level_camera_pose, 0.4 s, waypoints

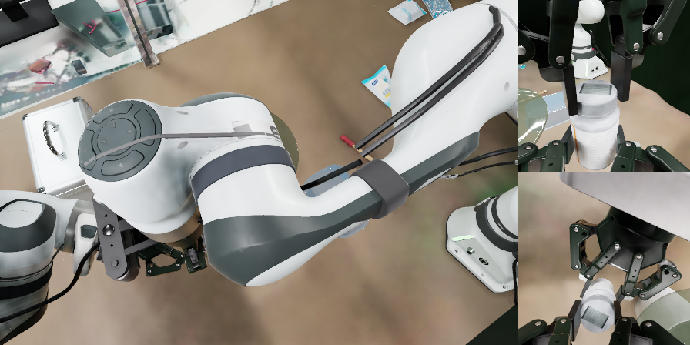R -106 570 125, 0 100 0, -34 0 94, 38. L -103 631 127, 93 36 -7, -8 0 -100, 45. Camera 880, 1 92 40, 100 -1 0
R474642281500600500466500594038 L474658282593536493492500400045

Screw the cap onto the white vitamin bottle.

R473644282499600501478499598000 L475657282593536493492500400006
